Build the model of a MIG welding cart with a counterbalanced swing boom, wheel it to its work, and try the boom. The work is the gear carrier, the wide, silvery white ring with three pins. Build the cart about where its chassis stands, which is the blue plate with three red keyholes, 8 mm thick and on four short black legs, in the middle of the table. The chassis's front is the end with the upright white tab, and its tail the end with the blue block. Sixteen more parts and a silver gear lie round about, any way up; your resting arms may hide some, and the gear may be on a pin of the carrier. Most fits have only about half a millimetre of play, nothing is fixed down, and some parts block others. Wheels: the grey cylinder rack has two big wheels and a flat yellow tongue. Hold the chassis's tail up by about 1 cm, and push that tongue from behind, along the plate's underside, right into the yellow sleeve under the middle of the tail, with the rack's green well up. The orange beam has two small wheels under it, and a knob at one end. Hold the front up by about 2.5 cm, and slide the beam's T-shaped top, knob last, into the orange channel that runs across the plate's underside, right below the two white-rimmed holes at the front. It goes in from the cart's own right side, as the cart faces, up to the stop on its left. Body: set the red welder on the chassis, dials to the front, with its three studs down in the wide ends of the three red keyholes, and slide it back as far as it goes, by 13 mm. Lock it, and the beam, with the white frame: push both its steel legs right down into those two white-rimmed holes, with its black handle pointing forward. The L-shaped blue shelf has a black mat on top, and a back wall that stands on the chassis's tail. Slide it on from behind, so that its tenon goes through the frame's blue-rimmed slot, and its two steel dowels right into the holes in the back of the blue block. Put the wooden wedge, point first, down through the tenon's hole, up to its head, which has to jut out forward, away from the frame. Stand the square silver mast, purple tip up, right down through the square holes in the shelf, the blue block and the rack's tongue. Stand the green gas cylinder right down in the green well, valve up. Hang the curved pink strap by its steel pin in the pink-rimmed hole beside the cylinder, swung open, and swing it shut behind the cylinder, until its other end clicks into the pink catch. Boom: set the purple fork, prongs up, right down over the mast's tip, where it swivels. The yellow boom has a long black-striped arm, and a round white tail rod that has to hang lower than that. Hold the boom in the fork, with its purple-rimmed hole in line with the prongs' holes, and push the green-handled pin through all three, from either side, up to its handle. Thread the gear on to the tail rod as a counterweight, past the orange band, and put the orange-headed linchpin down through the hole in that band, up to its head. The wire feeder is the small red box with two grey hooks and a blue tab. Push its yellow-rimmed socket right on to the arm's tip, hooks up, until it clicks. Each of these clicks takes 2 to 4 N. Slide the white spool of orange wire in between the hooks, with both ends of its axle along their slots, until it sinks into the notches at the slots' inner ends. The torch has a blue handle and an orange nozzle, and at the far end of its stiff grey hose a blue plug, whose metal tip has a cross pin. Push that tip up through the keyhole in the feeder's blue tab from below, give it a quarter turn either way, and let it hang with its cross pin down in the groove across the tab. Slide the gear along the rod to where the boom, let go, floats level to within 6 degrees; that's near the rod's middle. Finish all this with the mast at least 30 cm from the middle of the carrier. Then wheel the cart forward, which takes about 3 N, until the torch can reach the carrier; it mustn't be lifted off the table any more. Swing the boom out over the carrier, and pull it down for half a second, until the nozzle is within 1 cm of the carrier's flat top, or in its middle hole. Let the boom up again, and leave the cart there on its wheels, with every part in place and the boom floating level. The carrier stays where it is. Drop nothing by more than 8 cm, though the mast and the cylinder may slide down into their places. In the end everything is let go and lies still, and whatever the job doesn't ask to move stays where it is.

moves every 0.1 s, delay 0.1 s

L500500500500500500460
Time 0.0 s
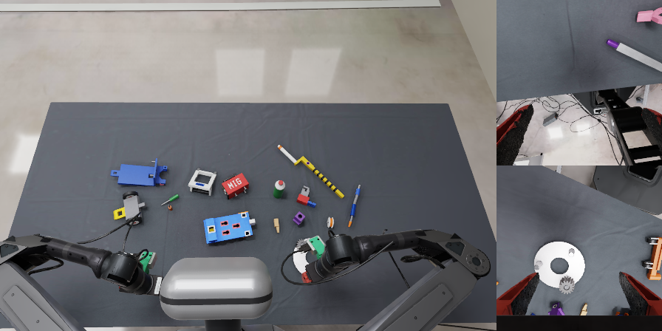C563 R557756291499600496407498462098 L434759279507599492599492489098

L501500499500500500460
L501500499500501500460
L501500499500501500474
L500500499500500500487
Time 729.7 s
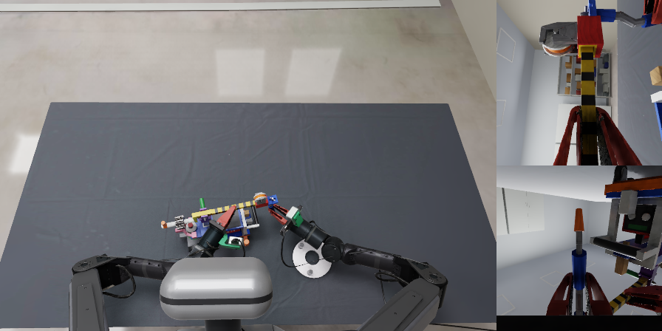C563 R523767347423502563437506423014 L494744339555499583503600499012

R499501499498518502490
R499501500499518502490
R498501500500517501490
R498501500500517501490
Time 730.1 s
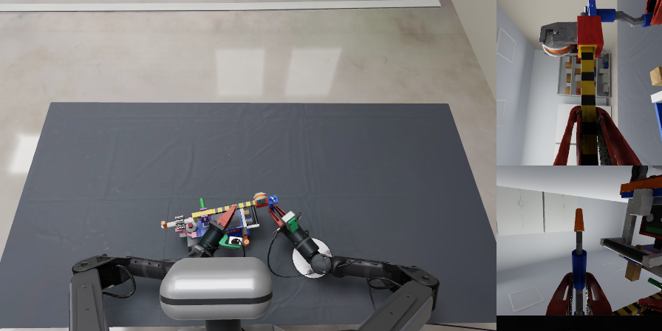C563 R523767347441501581419506441015 L494744339555499583503600499012

R498501500500518501490
R497501500500518501490
R497501500500517501490
R497501500500517501490
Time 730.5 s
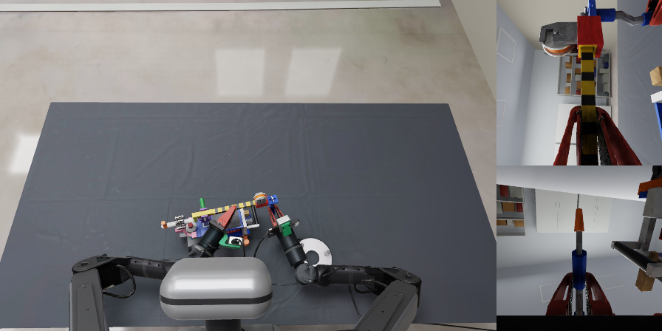C563 R524767348464501593407507464015 L494744339555499584503600499012

R498500500500517501490
R497501500500510501490
R496502500500503501490
R497503500
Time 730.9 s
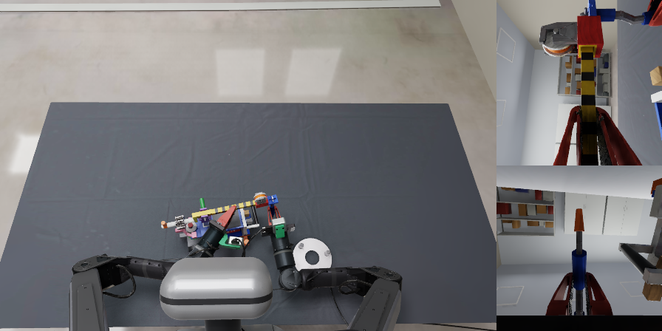C563 R524768347482501598402506482015 L494744339555499584503600499012

R498503500
R498503500
R498504500
R498505500
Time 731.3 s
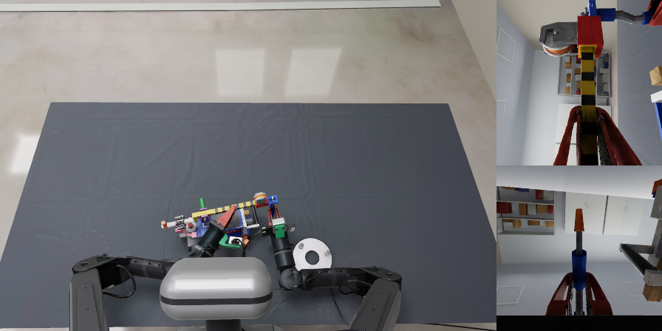C563 R524768347483500598402506483015 L494744339555499584503600499012

R498504500
R499503500
R499502500
R499502500
R499502500
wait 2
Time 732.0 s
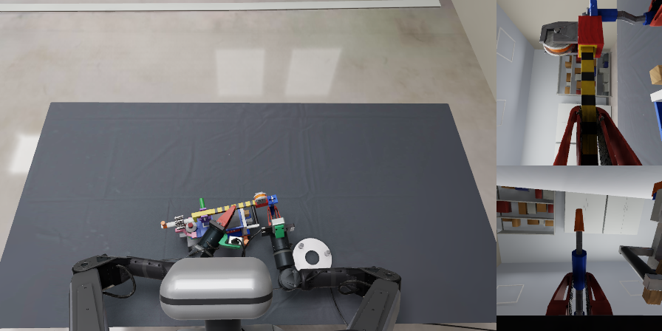C563 R524768348482500598402506482015 L494744339555499584503600499012

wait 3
R500502500
R500501500501500500523
R500501500501500500523
R500500500500500500518
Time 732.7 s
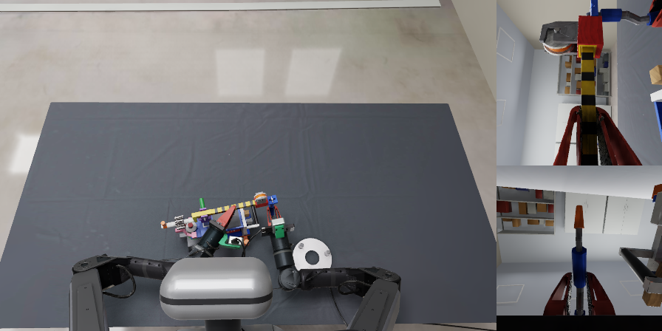C563 R524769348482499598402506483025 L494744339555499584503600499012

hold
hold
hold
hold
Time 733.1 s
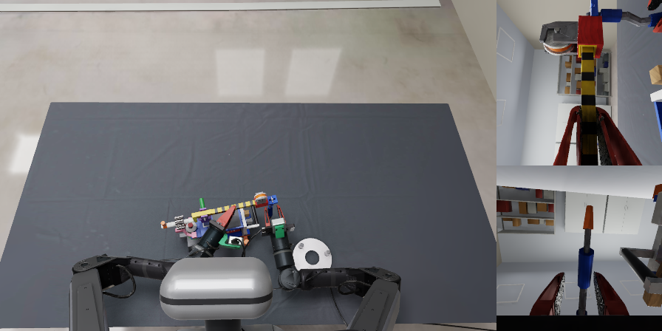C563 R524769348483499598402506483036 L494744339555499584503600499012

hold
hold
hold
hold
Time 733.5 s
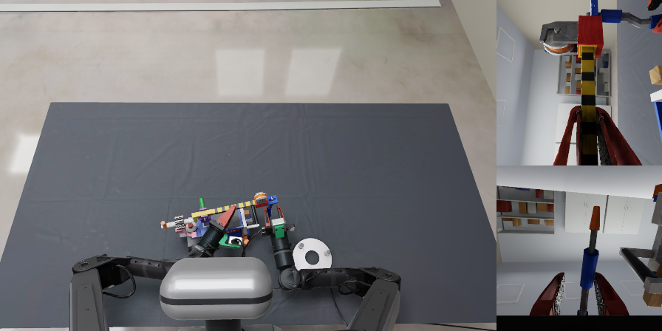C563 R524769348483499598402506483036 L494744339555499584503600499012

hold
hold
hold
hold
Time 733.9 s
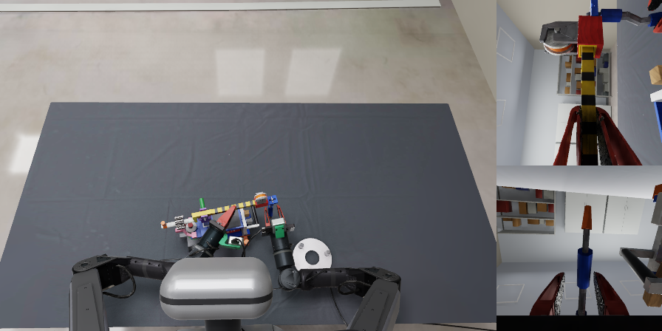C563 R524769348483499598402506483036 L494744339555499584503600499012

hold
hold
hold
hold
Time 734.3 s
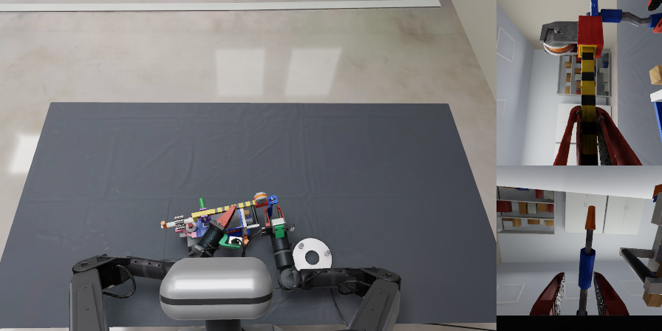C563 R524769348483499598402506483036 L494744339555499584503600499012

hold
hold
hold
hold
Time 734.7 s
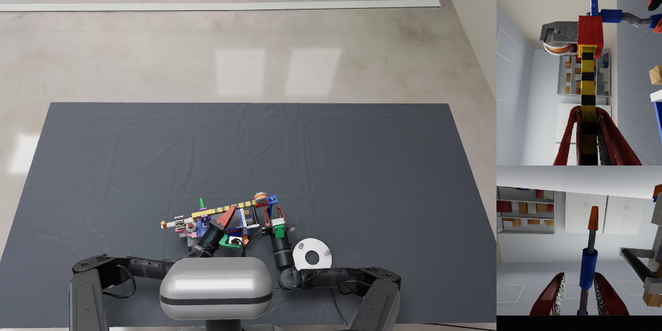C563 R524769348483499598402506483036 L494744339555499584503600499012

hold
hold
hold
hold
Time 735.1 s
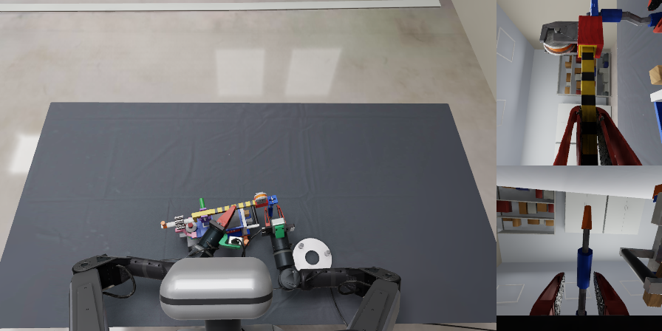C563 R524769348483499598402506483036 L494744339555499584503600499012

hold
hold
hold
hold
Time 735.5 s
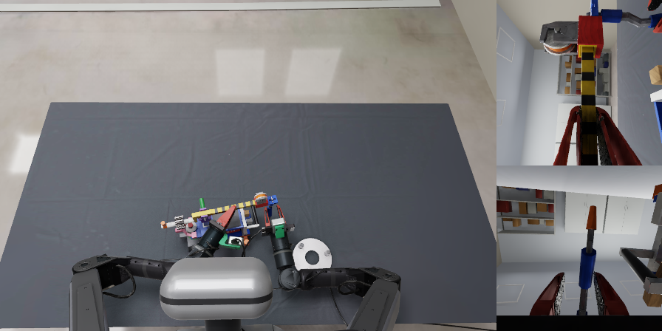C563 R524769348483499598402506483036 L494744339555499584503600499012

hold
hold
hold
hold
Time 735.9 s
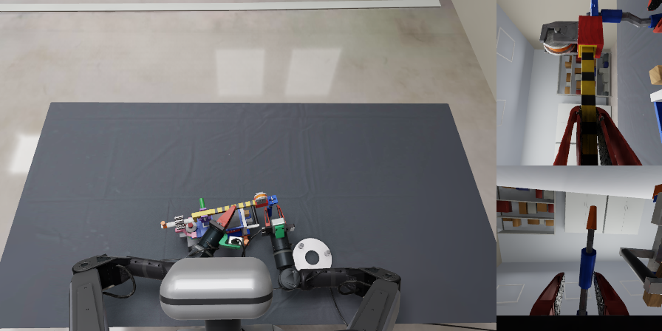C563 R524769348483499598402506483036 L494744339555499584503600499012

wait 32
R501499494
R502499488
R502499488
R504498489
R506496488
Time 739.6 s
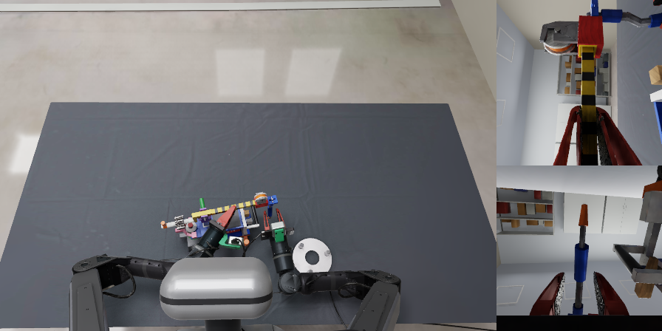C563 R523769344482500598402506482036 L494744339555499584503600499012

R506496486
R508495487 L500500500500500499539
R508493488 L500500500500500500539
R508493490 L499500500500500500530
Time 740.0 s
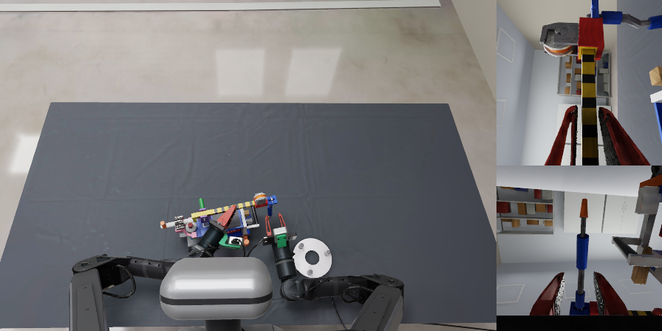C563 R525767340482500598402505482036 L494744339555499584503600499019

R506496494 L496500496500500500510
R504499498 L494500493
R503499499 L493502492
R502499499 L493502492
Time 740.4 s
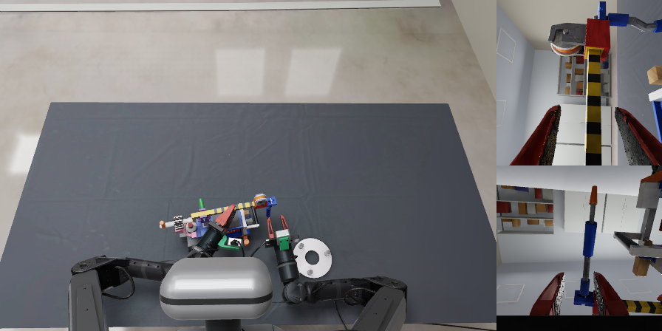C563 R526766338482500598402506482036 L493744337555499583503600499049

R502499499 L493501492
L494501493
L494501494
L494501494
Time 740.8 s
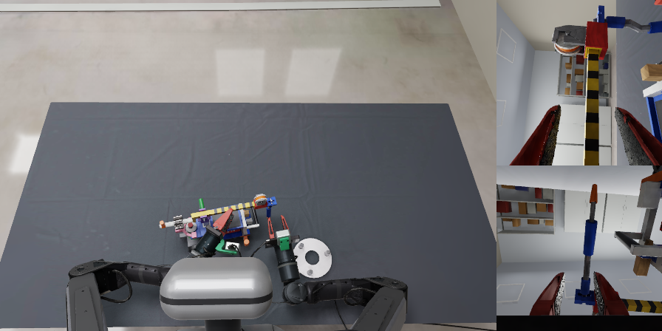C563 R527765338482500598402506482036 L492744334556499583503600499049

L495501494
L495501495
L495501496
L496501497
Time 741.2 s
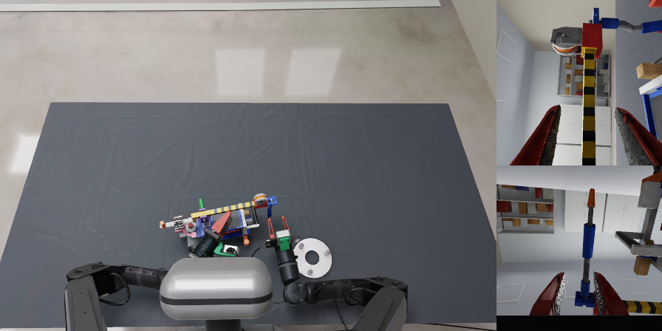C563 R527765337482500598402506482036 L491744332556499583504600499049

L496501497
L496501497
L496500497
L496501497
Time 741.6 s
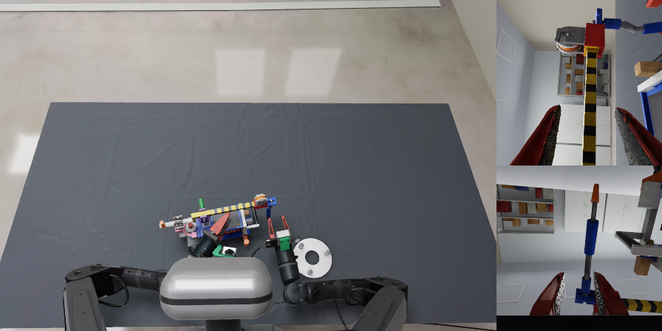C563 R527765337482500598402506482036 L490744331556499583503600499049

L497500497
L497501498
L497500498
L496500498
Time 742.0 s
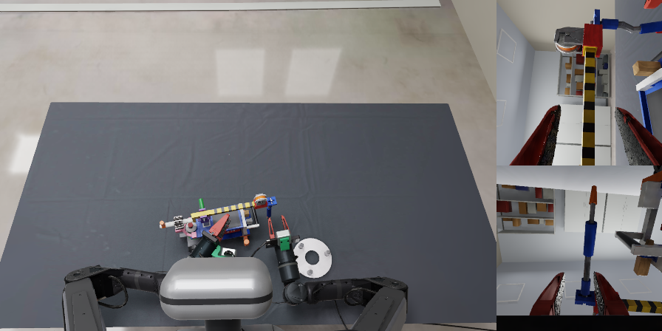C563 R527765337482500598402506482036 L489744330556499583503600499049

L496500498
L496501498
L496501497
L497501497
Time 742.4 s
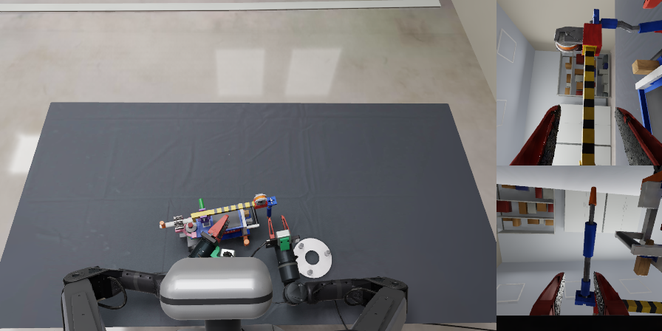C563 R527765337482500598402506482036 L488744330556499583503600499049

L497501497
L497500498
L497500499
L498500500
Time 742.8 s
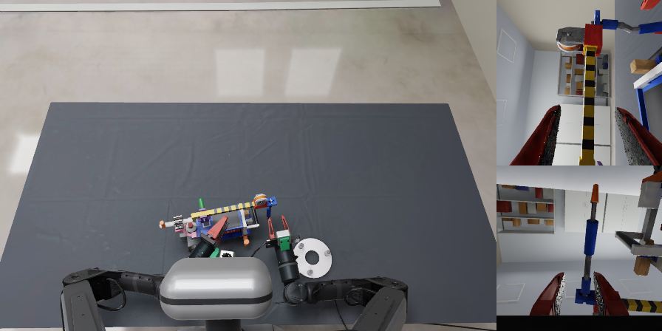C563 R527765337482500598402506482036 L488744329556499583503600499049

hold
hold
hold
hold
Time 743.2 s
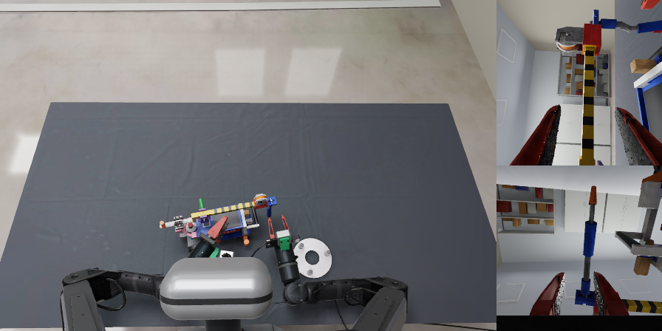C563 R527765337482500598402506482036 L488744329556499583503600499049

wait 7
R499497500503498497500 L497501497496501498500
R498494500505497493500 L495501494492502496500
R499494499506496489500 L491501491489502494500
R498495499507495488500 L489501490487502493500
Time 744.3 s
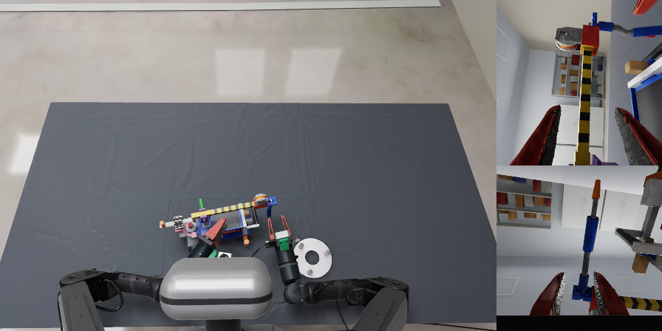C563 R526764337479496598403513480036 L487745327557503582507599492049

R500497500505496491500 L491501493490502495500
R500498500505496491500 L490500494490502495500
R499498500507495489500 L490500492488502493500
R500500500506496490500 L490499493490502495500
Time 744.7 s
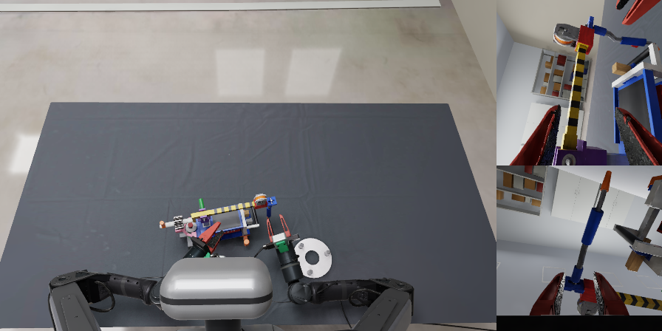C563 R525761336472491596407528475036 L483746323560511579516595475049

R501501500506496489500 L490500493490502495500
R499501500507495488500 L490500491488503493500
R500502500505496490500 L491500492490502495500
R501502500505497490500 L490500493490502495500
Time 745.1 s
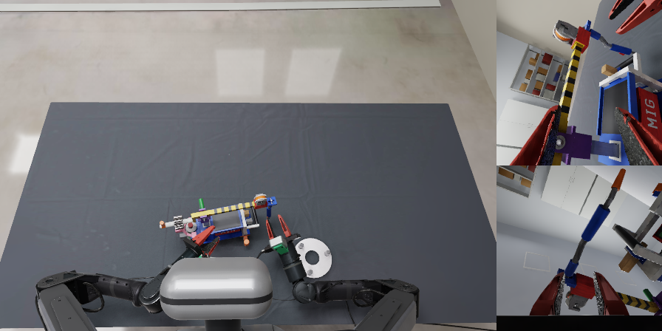C563 R524761336464487592414544473036 L480747319563518575523588459049

R499501500507496488500 L490500491488503493500
R500502501506496490500 L490499493491502495500
R500503501506496490500 L488500494490501496500
R500503501507495488500 L490500491488503494500
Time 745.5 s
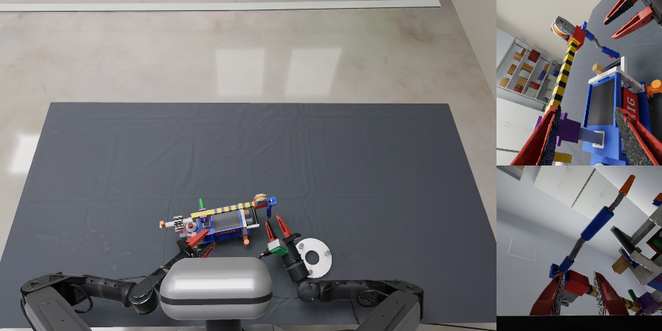C563 R524761335458486590422555472036 L477747316567523571528580448049

R500503501506496489500 L490499493490502495500
R501503501506496489500 L488500494490502495500
R499503500507495488500 L490500491488503494500
R500503501506496490500 L489500493490501495500
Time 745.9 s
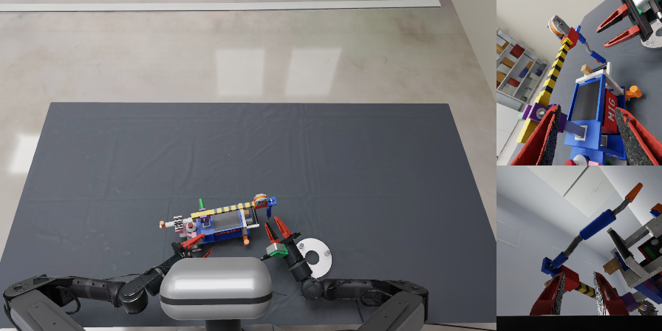C563 R522762334449485585434570473036 L474748311572529563533566432049

R500504502506496490500 L488500494490501495500
R499505501507495488500 L489501491488503494500
R500504502506496490500 L489500493490502495500
R501504502506497490500 L488501495491501496500
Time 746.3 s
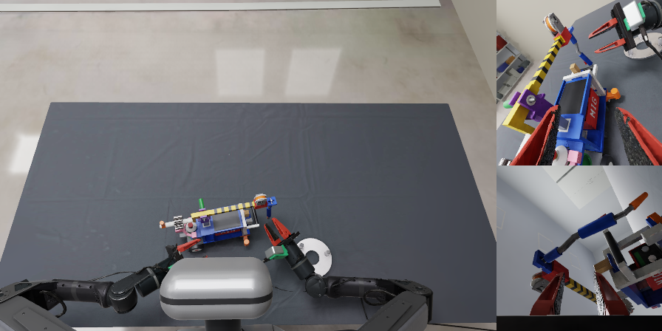C563 R521763334442485580446580475036 L471748307577531556535553423049

R499505501507496489500 L490501494490501495500
R500506501506496490500 L489501494489501495500
R501504502504498494500 L492501498494500497500
R500505501505497492500 L492501499495500498500
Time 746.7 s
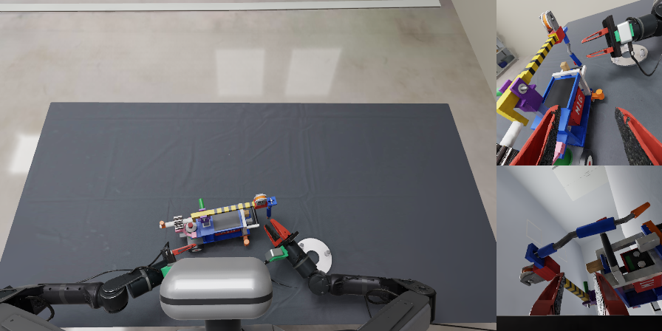C563 R521765333436487575458589480036 L468748303581533549536538415049

R498507500507495488500 L494501496493501497500
R500506502506496490500 L494501498494501497500
R501506502505497491500 L495500501
R500507501505497491500 L497500502
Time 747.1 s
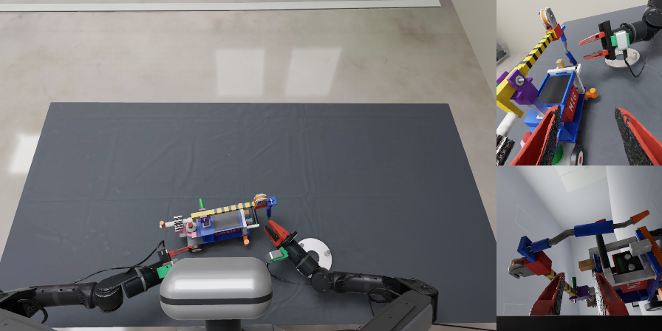C563 R520767333430489571471595485036 L466748302583533545536530412049

R500508501505496491500
R501506502504497493500
R501505503504498494500
R500505502504498494500
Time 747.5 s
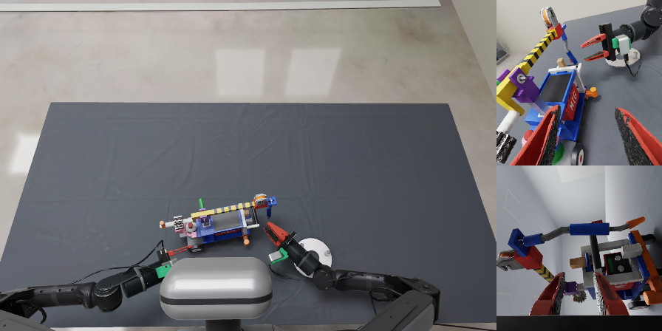C563 R520769332426493567481598490036 L465748302583533545536530412049

R500506502503498494500
R500505501503499495500
R501505502502499496500
R501505501502499496500
